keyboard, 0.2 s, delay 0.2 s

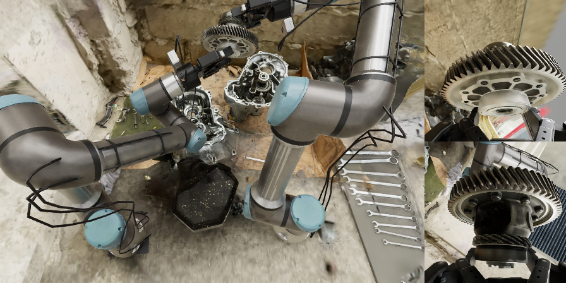R 51 430 646, -96 14 -23, 0 -85 -52, 75. L 45 480 555, 89 -23 39, 0 -85 -52, 74. Camera 986, -1 88 48, 100 2 0

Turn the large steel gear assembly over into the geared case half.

R> d1 r5 s2 i8 q2 x41 L> d4 f4 w8 i7 q2 l1 x40
